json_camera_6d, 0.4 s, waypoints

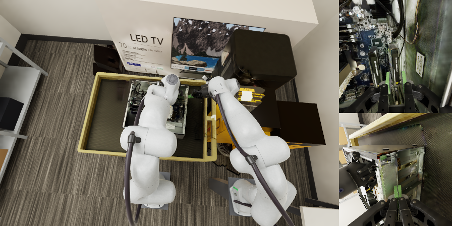R 153 -123 1162, -74 14 66, 66 30 69, 0. L 23 -150 1227, 1 11 99, 11 -99 11, 26. Camera 1218, 0 -30 -95
{"right": {"position": [0.153, -0.123, 1.162], "rotation": [0.103, -0.945, 0.311, 0.664, 0.298, 0.685], "gripper": 0.000}, "left": {"position": [0.023, -0.150, 1.227], "rotation": [-0.993, -0.111, 0.027, 0.114, -0.988, 0.108], "gripper": 0.026}}

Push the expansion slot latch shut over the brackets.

{"right": {"position": [0.141, -0.131, 1.167], "rotation": [0.115, -0.948, 0.298, 0.666, 0.296, 0.685], "gripper": 0.000}, "left": {"position": [0.024, -0.156, 1.197], "rotation": [-0.994, -0.109, 0.029, 0.111, -0.988, 0.109], "gripper": 0.026}}
